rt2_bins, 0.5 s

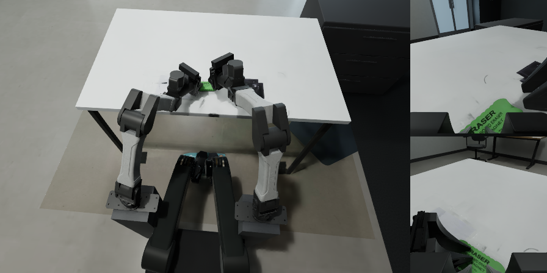R 542 -15 90, 73 61 -32, 64 -77 0, 20. L 569 42 26, 81 -55 -21, -57 -82 -5, 18. Camera -199 -32 852, 50 2 -87, 8 -100 2

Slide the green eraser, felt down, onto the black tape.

0 127 128 124 128 128 128 183 129 130 146 128 129 128 187
